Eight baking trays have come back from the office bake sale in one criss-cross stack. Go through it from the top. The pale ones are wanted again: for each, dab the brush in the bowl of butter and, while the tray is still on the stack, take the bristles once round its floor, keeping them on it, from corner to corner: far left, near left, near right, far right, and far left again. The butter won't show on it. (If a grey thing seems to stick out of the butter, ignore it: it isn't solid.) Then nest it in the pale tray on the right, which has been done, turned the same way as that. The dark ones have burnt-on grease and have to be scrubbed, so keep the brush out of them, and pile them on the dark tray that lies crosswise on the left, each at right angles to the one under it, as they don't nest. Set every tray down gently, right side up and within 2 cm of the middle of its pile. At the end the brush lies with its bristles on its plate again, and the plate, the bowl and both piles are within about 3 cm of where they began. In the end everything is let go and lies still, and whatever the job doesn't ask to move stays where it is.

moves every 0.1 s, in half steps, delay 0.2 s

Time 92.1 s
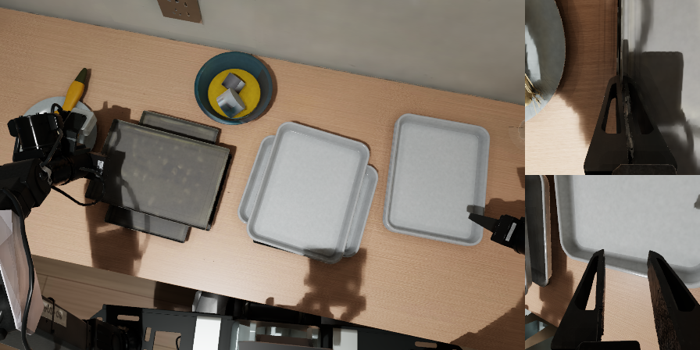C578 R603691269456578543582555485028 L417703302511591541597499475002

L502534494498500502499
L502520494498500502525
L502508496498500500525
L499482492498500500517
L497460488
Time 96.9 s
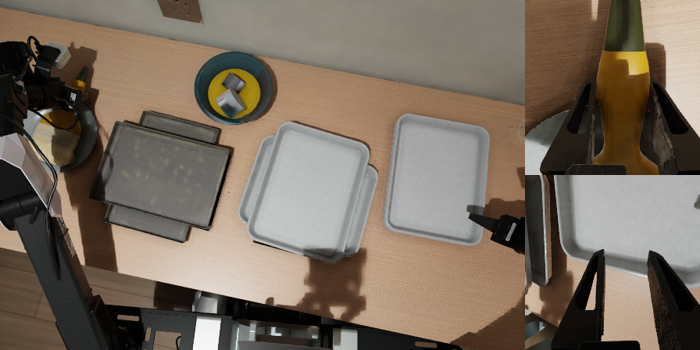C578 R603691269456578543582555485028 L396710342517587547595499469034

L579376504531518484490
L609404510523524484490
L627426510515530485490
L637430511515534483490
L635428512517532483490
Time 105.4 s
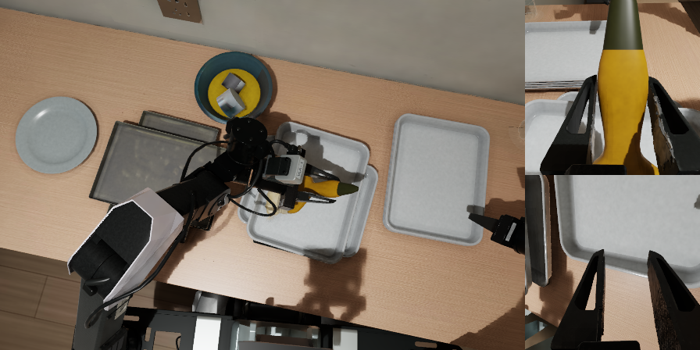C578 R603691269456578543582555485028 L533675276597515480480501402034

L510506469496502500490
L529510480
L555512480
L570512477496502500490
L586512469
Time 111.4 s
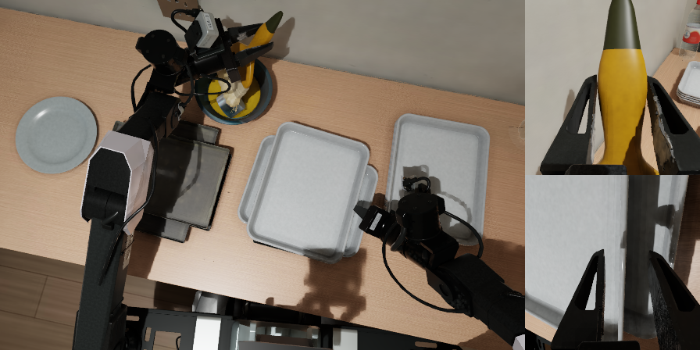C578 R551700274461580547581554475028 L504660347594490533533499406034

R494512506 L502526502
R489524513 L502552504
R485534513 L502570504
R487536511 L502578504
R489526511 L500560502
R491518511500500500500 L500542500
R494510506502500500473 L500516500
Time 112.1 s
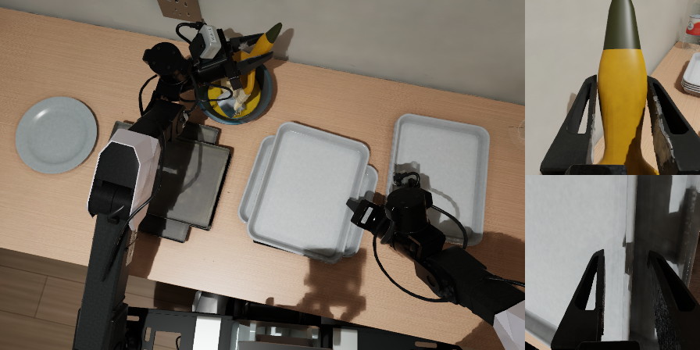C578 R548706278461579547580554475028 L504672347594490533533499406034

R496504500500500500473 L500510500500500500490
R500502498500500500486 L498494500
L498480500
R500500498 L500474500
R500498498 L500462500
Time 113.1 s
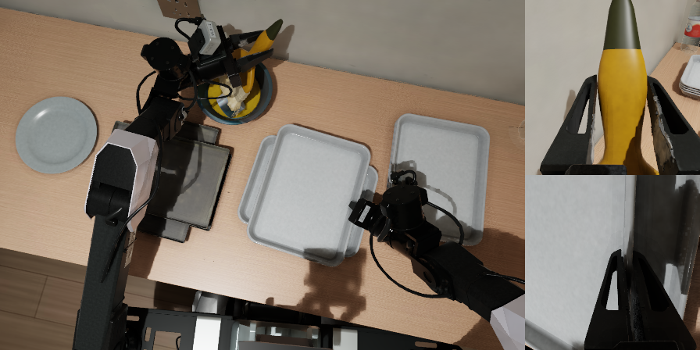C578 R549704277462581544582552475005 L504664347594491533533499406034

R619478533506500504496 L538430475504468500490
R639494533502502502496 L557456459500456500490
R645498533500500502496 L565480453498448500490
R645498533500500502496 L570500442496448502490
R647498533500502502496 L570508440494448504490
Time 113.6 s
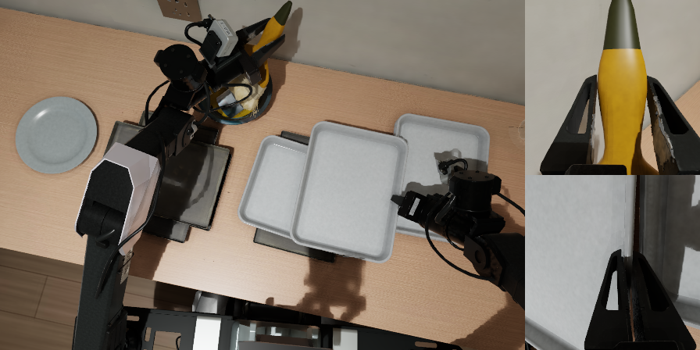C578 R575701281457580541582553481005 L510656346575491566566500425034

R645498531502502502496 L565524437494450504490
R645496531502500502496 L565540435496454504490
R626494524 L558560443498474502490
R608492522504504502496 L552582452498490502490
R571492515506502502496 L530578474496496504490
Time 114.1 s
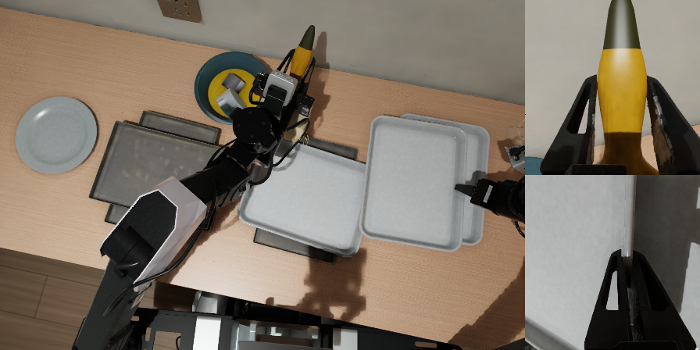C578 R608702287456581539583554484005 L522660333540494591592499460034

R547496510506504500496 L521556484
R520496504 L509526491
R506492504 L504504496
R502490504
R502490504 L504500498
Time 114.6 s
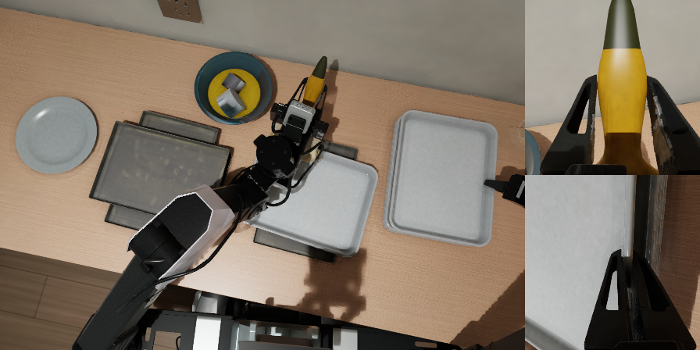C578 R618703289456580541583554483005 L526672330538497592592500462034

R502492504
R502492502
R502494502
R502494502
R500494502
hold
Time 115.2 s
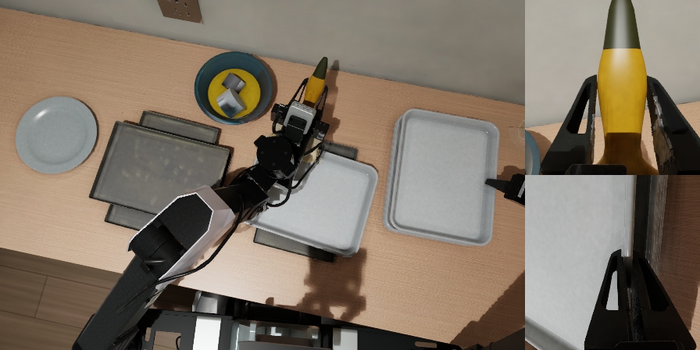C578 R618702289456579542582554484005 L526672330538497592592500462034

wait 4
R500508500500500496496 L502516498
R498518500497498490496 L506532498500502500490
R498524498497498488496 L506542498
R492524499497498490496 L504546498
R494514498498500494514 L502536498
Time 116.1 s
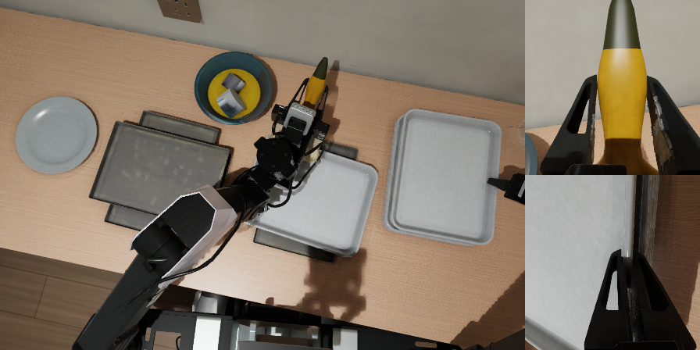C578 R619704290460582542585549484005 L526674330538495592592499462034

R494502498498500498511 L500522498
R498496500498500500520 L495508486
R500496500498498500513 L492506475496500500490
R506494498498498498508 L489510457492502503490
R512496495 L486510445490502505490
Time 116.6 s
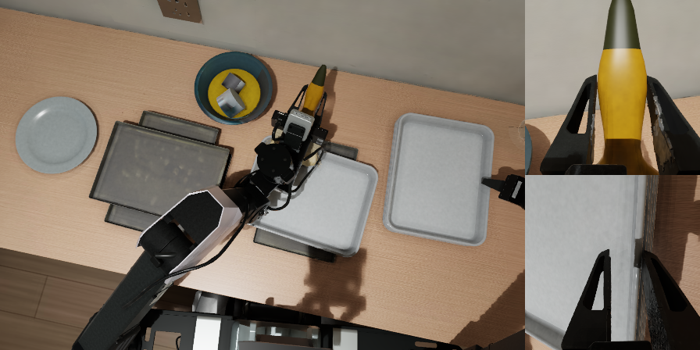C578 R618704289462582542586548484027 L526678328538496592592500462034

R516478497 L481514433486502505490
R520460496 L478514425484502505490
R511444487502502498500 L480512427486502505490
R500436474504502500500 L483510435488502503490
R464458449502500502500 L486510449492500503490
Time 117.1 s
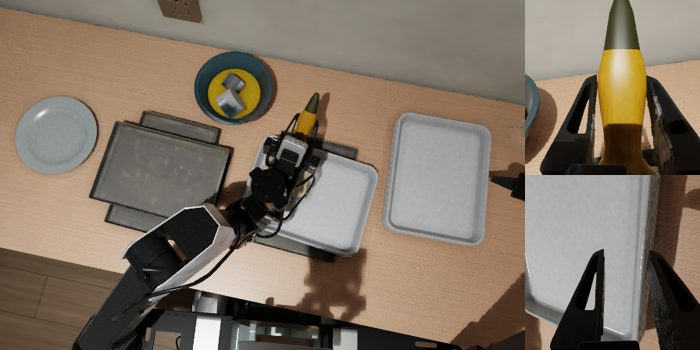C578 R620695288462582542586548484028 L522683313539508592592501461034

R439486433502500504500 L489512461492500503490
R424514422497500508500 L508512471
R426524425495500510500 L527510480500502500490
R446526444495500508500 L548508476
R463526461492500505500 L564508473504502500490
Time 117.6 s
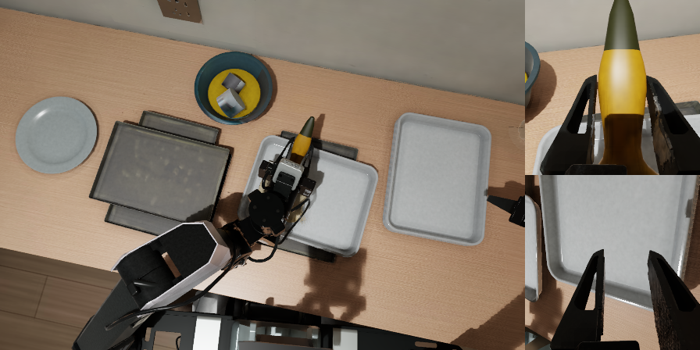C578 R608689274458579545584553486028 L522685304539512591592500461034

R481520481494500502500 L580508466506502500490
R491514491 L587506461508502497490
R500508496 L585506461506504498490
R500508498 L577506464506504498490
R500508498 L560508473
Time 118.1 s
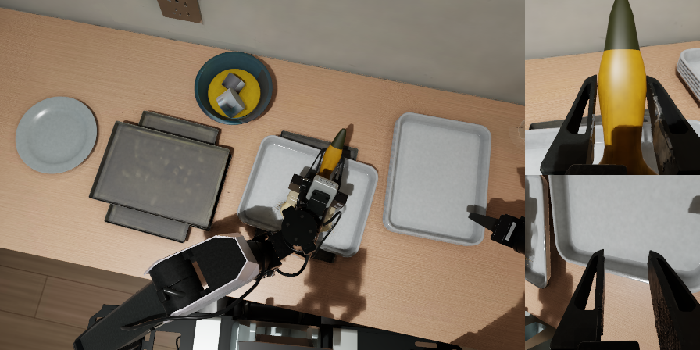C578 R603691270456578544582555485028 L539683297538506592592500461034

R500508498 L547508480502502500490
R500508498 L530508504
R500506498 L520510525502500500490
L516512551
L517514569502498502490
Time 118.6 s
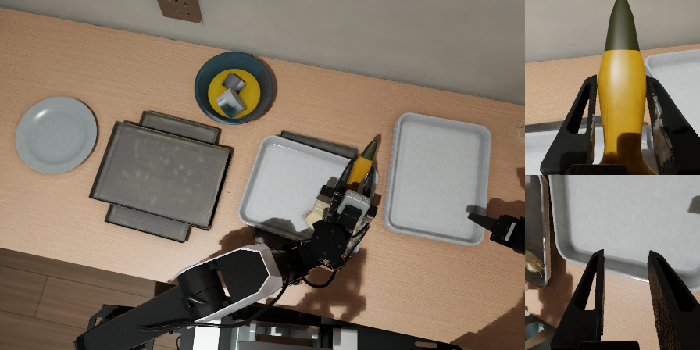C578 R603692269456578544582555484028 L549683295539503592592500461034

L518514583504498502490
L523516590
L521516587504498500490
L516514581
L513508563502498498490
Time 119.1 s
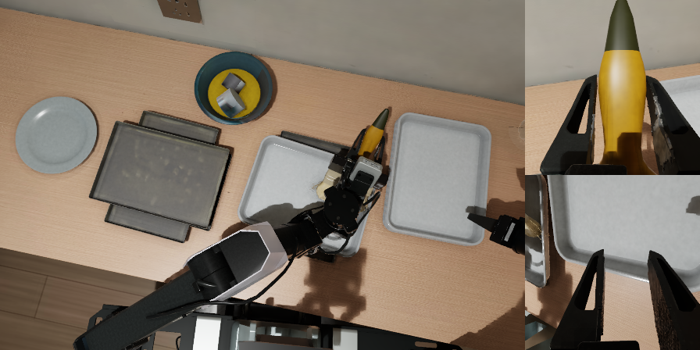C578 R603692269456578543582555484028 L555682313540499592592501460034

L508500552504498498490
L489494535
L470490524502500498490
L446488524
L428484530
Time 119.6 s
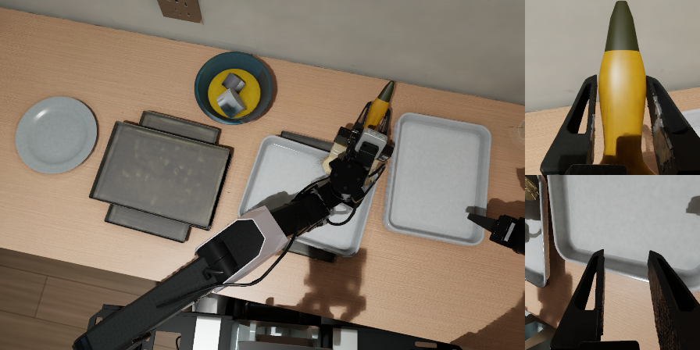C578 R603692269456578543582555484028 L556682323540496592592501460034

L413486537
L405488539
L411490537
L418494534
L436498527
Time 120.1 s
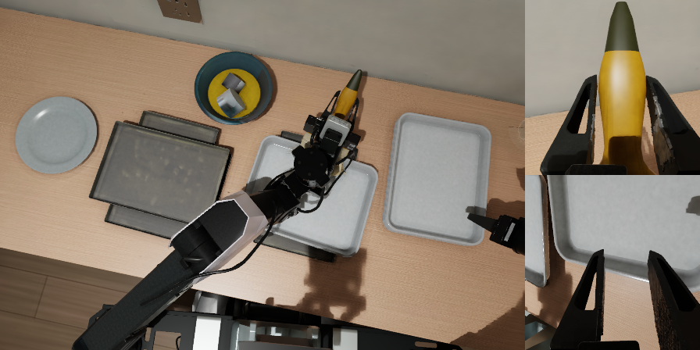C578 R603692269456578543582555484028 L539682330540496592592501460033

L450500522498498500490
L471500512
L484498505
L494498502
L496498500
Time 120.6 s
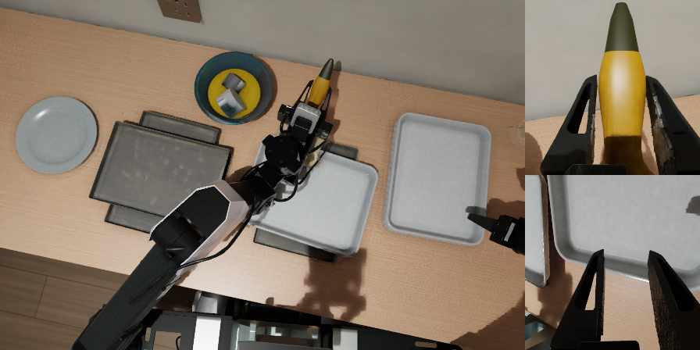C578 R603692269456578543582555484028 L529682334539496592592501461033

L496498500
L498498500
hold
hold
hold
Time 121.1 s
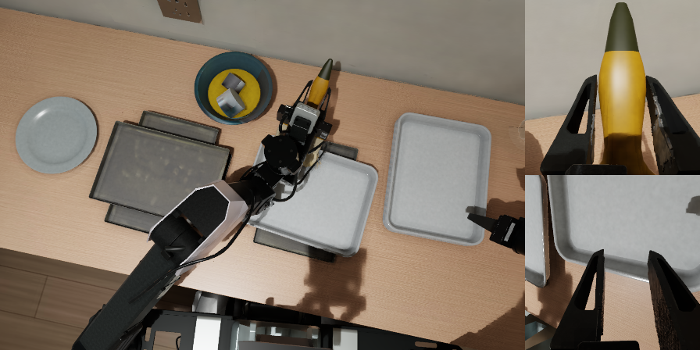C578 R603692269456578543582555484028 L529682334539496592592500461033

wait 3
R500498500 L498468500
R498496500 L498438498502500498490
R480496502500500494493 L492394499504500496490
R460496501495502488493 L490362499506500494490
R422498500490500479500 L462378501502498496490
R398502502486500473500 L434406503500498496490
R370508502484496471500 L392456510492496503490
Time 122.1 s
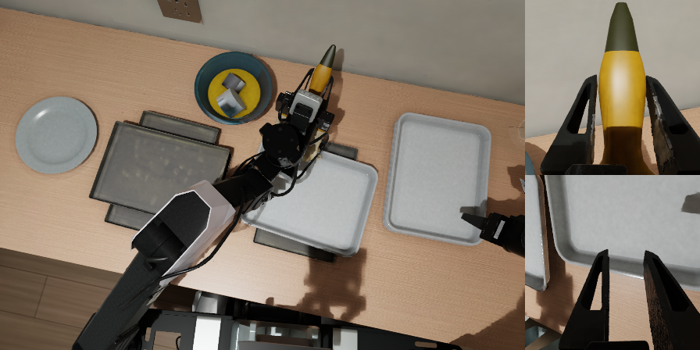C578 R597693270465585540586546477022 L527664334540497592592500460033

R360514503479496467500 L363492517487494507490
R358518503479494467500 L347508518483494507490
R360522505479494467500 L345508518483494507490
R392536504484494475500 L345506516485494507490
R418546508491494485500 L345508516485492507490
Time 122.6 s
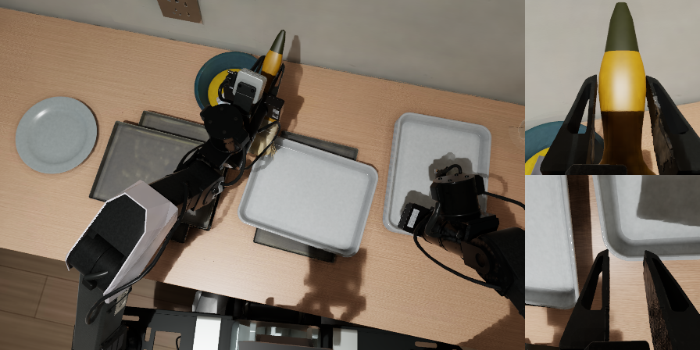C578 R567696270494597525593514467022 L499664336539511591592499461033

R462542507497500492500 L345512516485492507490
R482530505 L345516514483492507490
R496516502 L343522514483492507490
R502506500 L341522514483492507490
L341528514481492510490
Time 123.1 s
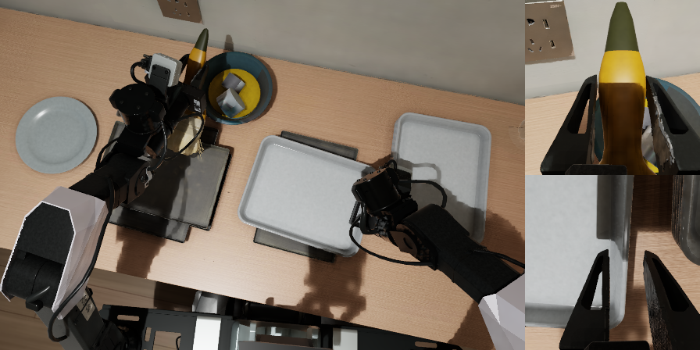C578 R556705271500598521595507470022 L464669339537527589593498462033

L341534514481492510490
L343538516481492510490
L343556514477490508490
L349576514475492508490
L354592511473492508490
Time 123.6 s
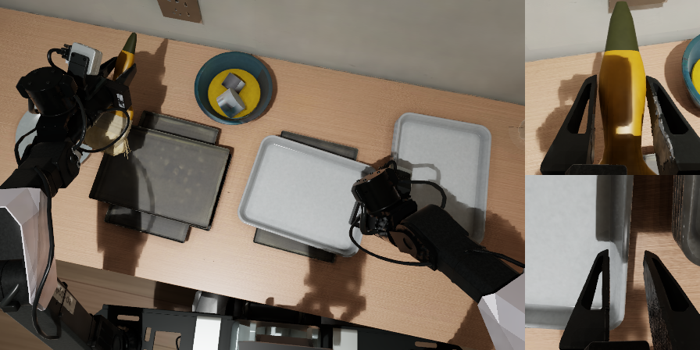C578 R556705271500598521595507470022 L429676341532544584594499465033

L366604508473492508490
L374612506473492508490
L404608503476494506490
L428602504482496503490
L462580501490498501490
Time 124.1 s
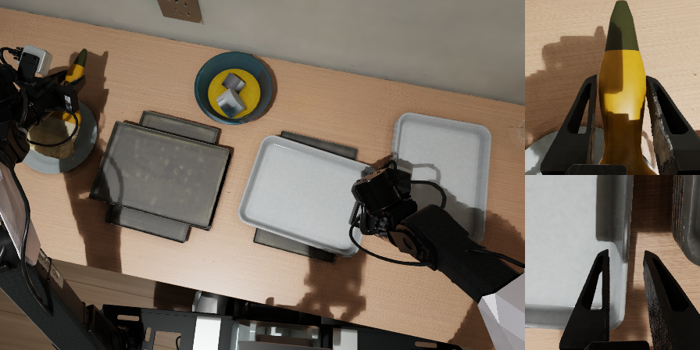C578 R556705271500598521595507470022 L399696343524561575595500470033

L484556501
L496530500
L500516498
L500508498
L500506500
